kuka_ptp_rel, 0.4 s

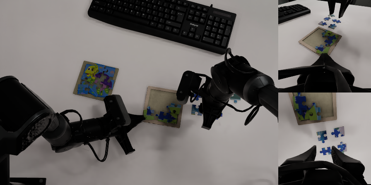R joints 26 100 -50 -1 45 -47, 252 -179 52, 0 0 -100, 95 -31 0, 39. L joints -41 122 -22 26 -61 -1, 219 4 15, 35 -77 -53, -91 -42 0, 0. Camera 7 -9 852, 33 2 -94, 3 -100 -1

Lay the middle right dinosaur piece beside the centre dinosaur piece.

R: PTP_REL {A1 4.83, A2 4.31, A3 -6.51, A4 1.98, A5 3.49, A6 2.34}
R: GRIP(37.0)
L: PTP_REL {A1 0.00, A2 0.07, A3 -0.01, A4 -0.02, A5 -0.05, A6 0.03}
